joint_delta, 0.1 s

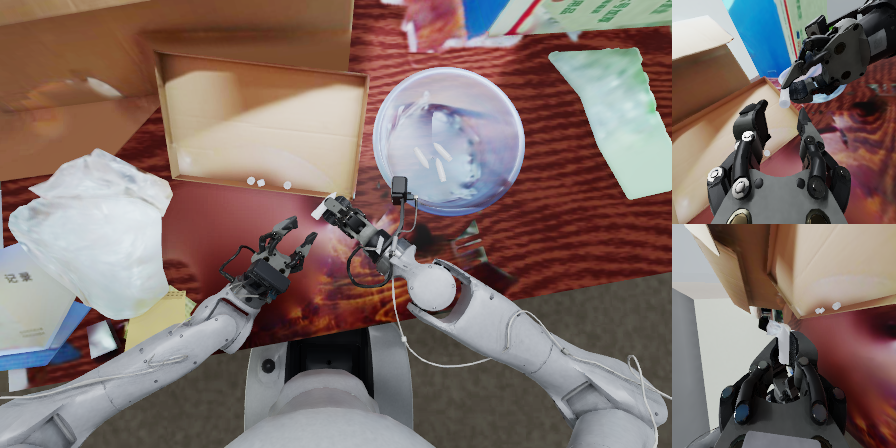R joints -62 -44 30 -113 36 7 -10, 406 3 199, 66 71 -24, -10 -23 -97, 13. L joints 75 -43 -25 -105 74 27 25, 356 55 195, 76 -65 8, -59 -73 -33, 37. Camera 300 1 850, 10 -1 -99, 0 -100 1

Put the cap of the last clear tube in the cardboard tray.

R500500503498502502501487 L496497502502501499498501
